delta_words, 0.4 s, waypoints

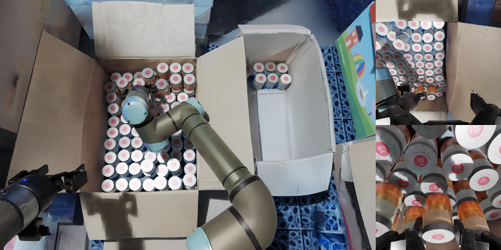R -199 935 425, -14 78 61, -98 0 -22, 49. L -309 632 68, 1 88 48, -100 1 1, 88. Camera 1073, 0 96 27, 100 1 0

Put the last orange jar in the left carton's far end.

R right 2 up 9 near 7 open 12
